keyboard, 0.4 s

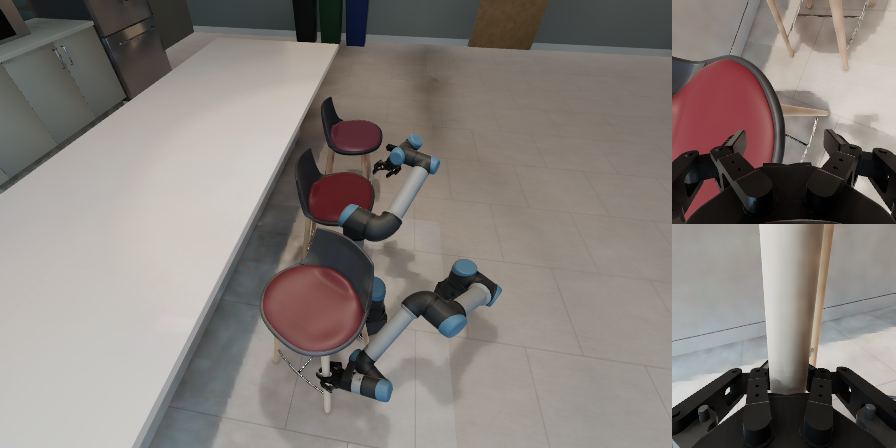R -66 1424 518, -90 26 34, 38 13 91, 15. L 245 1072 1441, -48 85 23, 87 43 23, 85. Camera 1746, 0 71 70, 100 0 0

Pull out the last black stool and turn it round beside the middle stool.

R> d13 r1 s13 x1 L> x1
